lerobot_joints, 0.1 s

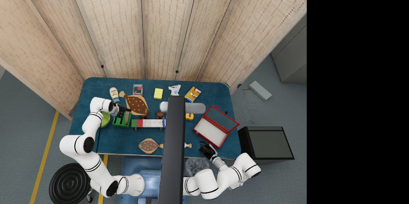R joints 21 -72 -28 -84 -88 75 130, 270 -320 137, 62 61 49, 66 -6 -75, 20, tips -30 84 133, -35 118 132, -30 80 72, -46 84 67, -64 89 60. L joints -112 -33 20 -81 20 -54 -83, 422 163 353, 37 -88 -29, 35 42 -84, 5, tips 32 89 129, 37 111 127, 32 81 71, 49 85 65, 65 90 57. Camera 4 31 1297, 45 -1 -89, 2 -100 2
{"right_j1.pos": 21.4, "right_j2.pos": -72.2, "right_j3.pos": -27.8, "right_j4.pos": -84.1, "right_j5.pos": -88.3, "right_j6.pos": 75.2, "right_j7.pos": 130.2, "right_grip.pos": 20, "right_thumb_x.pos": -30.0, "right_thumb_y.pos": 83.5, "right_thumb_z.pos": 133.3, "right_index_x.pos": -34.6, "right_index_y.pos": 117.9, "right_index_z.pos": 132.3, "right_middle_x.pos": -29.5, "right_middle_y.pos": 79.8, "right_middle_z.pos": 72.2, "right_ring_x.pos": -46.4, "right_ring_y.pos": 83.5, "right_ring_z.pos": 66.6, "right_little_x.pos": -63.7, "right_little_y.pos": 88.8, "right_little_z.pos": 60.0, "left_j1.pos": -112.1, "left_j2.pos": -32.5, "left_j3.pos": 20.5, "left_j4.pos": -81.2, "left_j5.pos": 20.1, "left_j6.pos": -53.5, "left_j7.pos": -83.2, "left_grip.pos": 6, "left_thumb_x.pos": 32.1, "left_thumb_y.pos": 89.3, "left_thumb_z.pos": 129.0, "left_index_x.pos": 37.5, "left_index_y.pos": 110.8, "left_index_z.pos": 127.3, "left_middle_x.pos": 32.1, "left_middle_y.pos": 80.6, "left_middle_z.pos": 71.5, "left_ring_x.pos": 49.1, "left_ring_y.pos": 85.2, "left_ring_z.pos": 65.1, "left_little_x.pos": 65.5, "left_little_y.pos": 90.2, "left_little_z.pos": 57.4}

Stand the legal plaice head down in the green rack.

{"right_j1.pos": 21.4, "right_j2.pos": -72.2, "right_j3.pos": -27.8, "right_j4.pos": -84.1, "right_j5.pos": -88.3, "right_j6.pos": 75.2, "right_j7.pos": 130.2, "right_grip.pos": 27, "right_thumb_x.pos": -30.0, "right_thumb_y.pos": 83.7, "right_thumb_z.pos": 133.2, "right_index_x.pos": -34.6, "right_index_y.pos": 117.7, "right_index_z.pos": 132.2, "right_middle_x.pos": -29.5, "right_middle_y.pos": 79.8, "right_middle_z.pos": 72.2, "right_ring_x.pos": -46.4, "right_ring_y.pos": 83.5, "right_ring_z.pos": 66.6, "right_little_x.pos": -63.7, "right_little_y.pos": 88.8, "right_little_z.pos": 60.0, "left_j1.pos": -117.5, "left_j2.pos": -26.3, "left_j3.pos": 22.0, "left_j4.pos": -77.0, "left_j5.pos": 28.7, "left_j6.pos": -62.1, "left_j7.pos": -79.0, "left_grip.pos": 0, "left_thumb_x.pos": 32.1, "left_thumb_y.pos": 89.3, "left_thumb_z.pos": 129.0, "left_index_x.pos": 37.5, "left_index_y.pos": 110.7, "left_index_z.pos": 127.2, "left_middle_x.pos": 32.0, "left_middle_y.pos": 80.6, "left_middle_z.pos": 71.4, "left_ring_x.pos": 49.1, "left_ring_y.pos": 85.2, "left_ring_z.pos": 65.1, "left_little_x.pos": 65.5, "left_little_y.pos": 90.2, "left_little_z.pos": 57.4}
